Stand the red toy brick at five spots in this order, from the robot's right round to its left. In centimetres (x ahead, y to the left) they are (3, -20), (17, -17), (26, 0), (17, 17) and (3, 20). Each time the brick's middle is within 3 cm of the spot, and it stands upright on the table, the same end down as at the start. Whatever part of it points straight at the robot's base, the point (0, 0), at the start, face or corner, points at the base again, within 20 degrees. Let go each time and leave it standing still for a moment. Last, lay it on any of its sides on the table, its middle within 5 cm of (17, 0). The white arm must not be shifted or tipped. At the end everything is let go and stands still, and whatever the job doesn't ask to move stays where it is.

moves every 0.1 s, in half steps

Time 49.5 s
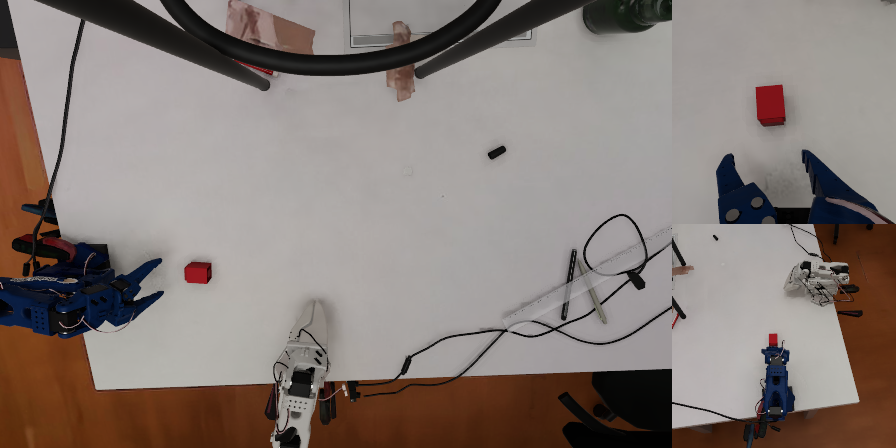C606 R423675173551586494484502401056

R476468498497496510500
R496488498
hold
hold
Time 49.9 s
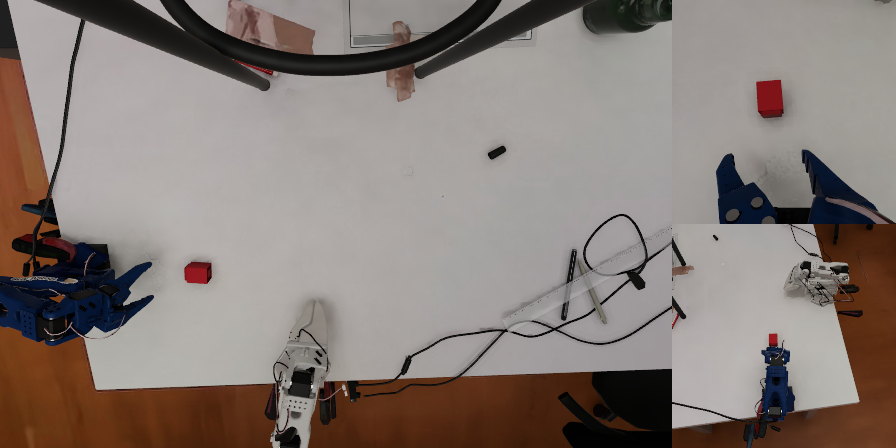C606 R421672173550586494485501401056

hold
hold
hold
hold
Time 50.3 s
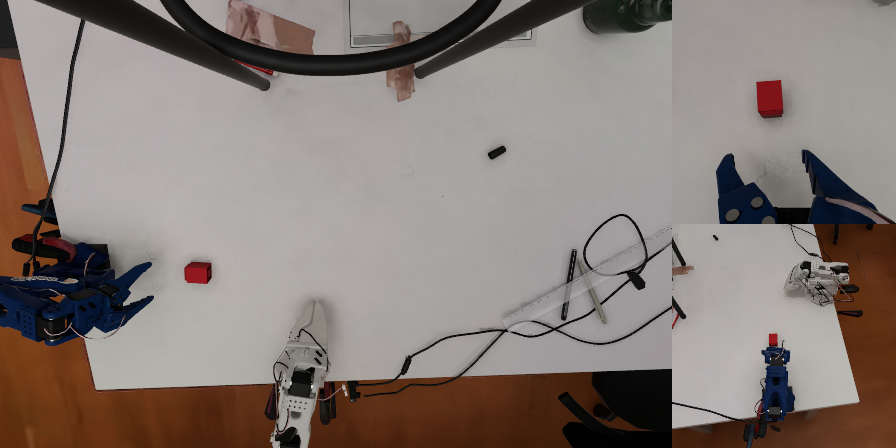C606 R421672173550586493486501401056

hold
hold
hold
hold
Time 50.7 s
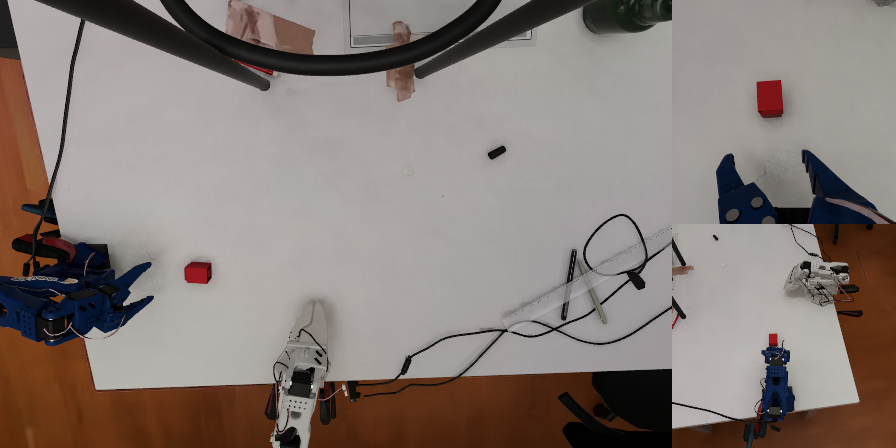C606 R421672173550586493486501401056

hold
hold
hold
hold
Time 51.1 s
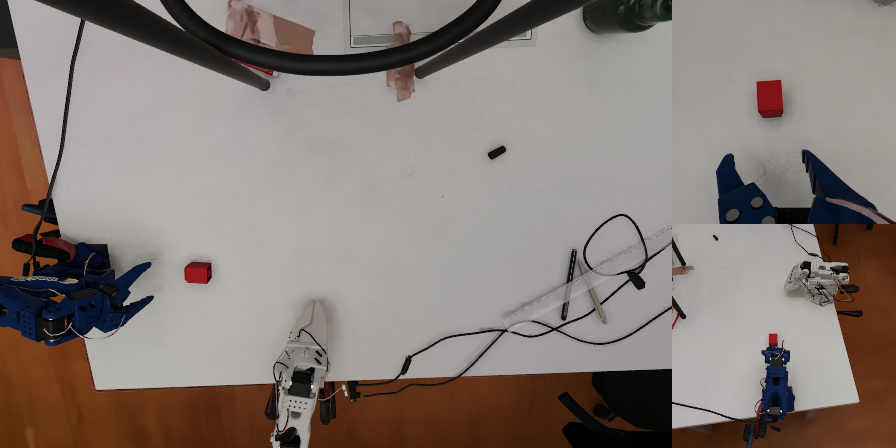C606 R421672173550586493486501401056

done
